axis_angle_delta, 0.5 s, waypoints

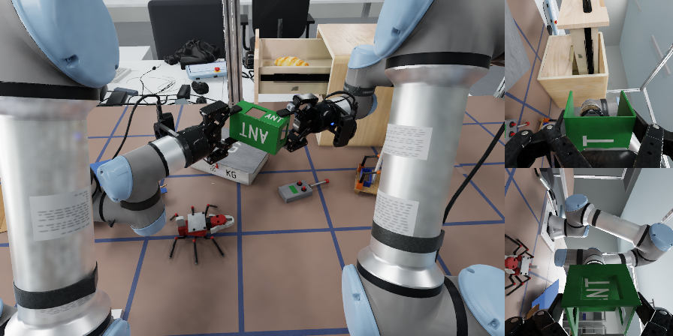R 414 -98 255, -49 87 5, -2 -7 100, 88. L 443 -11 263, 66 -75 -3, -3 -7 100, 80. Camera -168 -14 644, 76 -4 -65, -5 -100 -1

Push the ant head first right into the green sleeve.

right position: -0.1 0.1 0.0; rotation: 0.23 -0.91 -0.33 0.1; gripper: 4.0
left position: 0.1 0.1 0.0; rotation: 0.42 -0.24 0.87 0.2; gripper: 4.0
